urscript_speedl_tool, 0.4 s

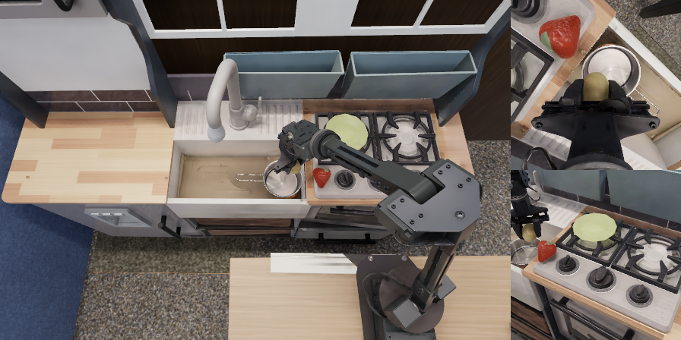R 59 673 276, -1 100 2, -79 0 -62, 31. Camera 700, -3 93 36, 100 3 0

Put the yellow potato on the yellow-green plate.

speedl(in_tool([0.027, -0.132, -0.044, 0.08, 0.09, 0.37]), a=5)
rq_move(165)
